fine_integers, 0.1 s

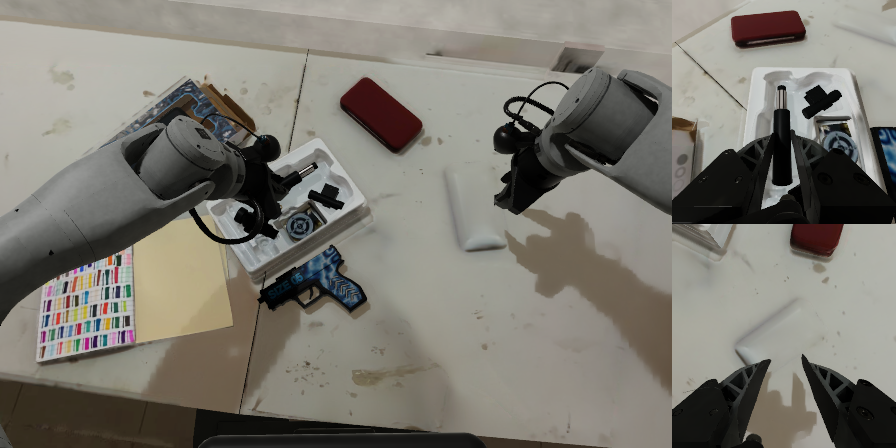R 449 -275 70, 9 15 -98, 87 -50 1, 47. L 476 90 37, 29 -41 -86, -82 -57 -1, 23. Camera 107 0 806, 36 0 -93, 0 -100 0
44930,-27450,6971,-26412,-15252,-2389,4720,47573,9030,3720,25008,-13095,6799,2253

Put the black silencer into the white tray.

44930,-27458,6971,-26410,-15260,-2378,4738,47360,8935,3022,25012,-13095,6706,303
